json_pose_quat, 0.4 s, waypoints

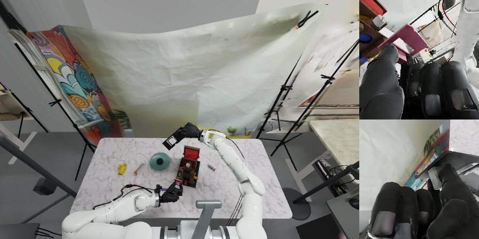R 578 36 483, 20 54 -82, -47 -68 -56, 14, tips 25 -142 204, 33 -148 187, 12 -122 113, 25 -126 115, 25 -115 98. L 316 66 286, 92 -32 -23, -32 -95 3, 19, tips -10 152 188, 0 168 192, -9 130 109, -4 127 98, 8 126 85. Camera -88 66 1320, 69 -1 -73, -1 -100 1
{"right": {"position": [0.578, 0.036, 0.483], "rotation": [0.300, -0.917, 0.262, -0.021], "gripper": 0.014, "thumb": [0.025, -0.142, 0.204], "index": [0.033, -0.148, 0.187], "middle": [0.012, -0.122, 0.113], "ring": [0.025, -0.126, 0.115], "little": [0.025, -0.115, 0.098]}, "left": {"position": [0.316, 0.066, 0.286], "rotation": [0.114, 0.777, -0.119, 0.608], "gripper": 0.019, "thumb": [-0.010, 0.152, 0.188], "index": [0.000, 0.168, 0.192], "middle": [-0.009, 0.130, 0.109], "ring": [-0.004, 0.127, 0.098], "little": [0.008, 0.126, 0.085]}}

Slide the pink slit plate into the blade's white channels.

{"right": {"position": [0.496, 0.061, 0.461], "rotation": [0.162, -0.957, 0.206, -0.123], "gripper": 0.000}, "left": {"position": [0.316, 0.067, 0.286], "gripper": 0.000}}
